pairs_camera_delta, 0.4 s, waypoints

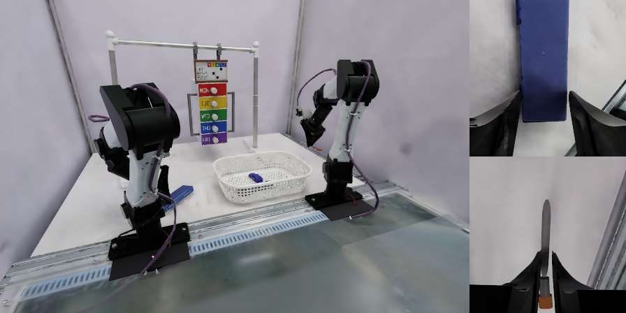R 355 -64 1042, -22 63 75, 88 -20 43, 9. L -235 137 719, 49 46 74, 85 -7 -52, 50. Camera 456, 0 -91 -40

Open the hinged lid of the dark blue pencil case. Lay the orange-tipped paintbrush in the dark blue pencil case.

R: position x=-32 y=-17 z=-51 rotation rx=+1.0 ry=-9.8 rz=-6.8 grip=-3 | L: position x=+0 y=-3 z=-4 rotation rx=-3.8 ry=+3.2 rz=-6.6 grip=-2
